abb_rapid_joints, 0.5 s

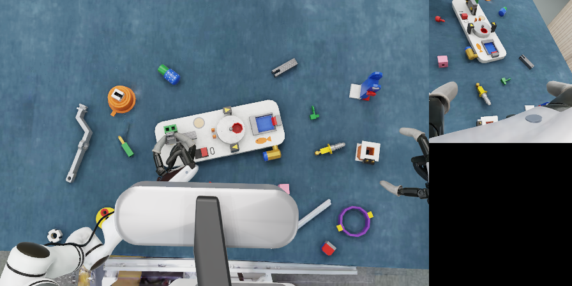R joints 2 -61 2 -112 -88 83 3, 307 -315 241, 42 72 -54, 90 -26 35, 98, tips -5 66 147, -11 154 151, -14 79 81, -30 80 71, -46 83 61. L joints -24 -111 2 -54 113 75 112, 371 144 96, 94 21 -27, 21 -98 -2, 17, tips -1 93 120, 21 112 145, 18 80 82, 34 81 71, 54 79 71. Camera 199 41 1120, 15 0 -99, 1 -100 0
T_ROB_R: MoveAbsJ [2.4,-60.7,1.8,-111.8,-88.2,83.4,2.9], vmax, fine, tool0;
T_ROB_R: g_MoveTo 98.0;
T_ROB_R: Set_thumb [-5.0,66.2,146.7];
T_ROB_R: Set_index [-10.6,154.1,151.4];
T_ROB_R: Set_middle [-13.9,79.2,80.8];
T_ROB_R: Set_ring [-30.3,79.7,70.6];
T_ROB_R: Set_little [-45.9,83.1,61.1];
T_ROB_L: MoveAbsJ [-23.9,-111.4,1.9,-54.4,113.4,75.0,111.7], vmax, fine, tool0;
T_ROB_L: g_MoveTo 17.3;
T_ROB_L: Set_thumb [-1.0,92.8,120.1];
T_ROB_L: Set_index [20.6,111.7,144.9];
T_ROB_L: Set_middle [18.0,79.6,81.5];
T_ROB_L: Set_ring [33.5,80.8,70.6];
T_ROB_L: Set_little [54.3,79.0,70.8];

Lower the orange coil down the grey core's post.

T_ROB_L: MoveAbsJ [-23.8,-111.6,2.0,-54.1,113.5,74.8,111.3], vmax, fine, tool0;
T_ROB_L: g_MoveTo 34.9;
T_ROB_L: Set_thumb [-0.1,90.6,123.8];
T_ROB_L: Set_index [20.5,116.9,146.8];
